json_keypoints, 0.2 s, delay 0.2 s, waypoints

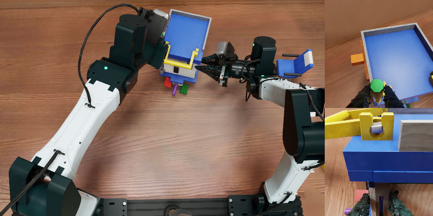R 418 -83 143, 26 95 -17, 96 -26 1, 17. L 432 42 269, 72 -43 -54, -51 -86 1, 11. Camera 18 46 899, 33 -1 -95, -3 -100 0
{"right": {"points": [386.6, -196.9, 163.7, 400.0, -78.0, 142.8, 435.7, -87.7, 143.1]}, "left": {"points": [345.6, 93.6, 334.3, 424.4, 28.9, 269.2, 439.9, 55.3, 269.0]}}

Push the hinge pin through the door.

{"right": {"points": [386.0, -196.2, 163.5, 400.5, -77.6, 142.9, 434.6, -87.0, 143.1]}, "left": {"points": [346.0, 92.6, 317.6, 427.1, 33.5, 251.1, 437.3, 50.7, 251.2]}}
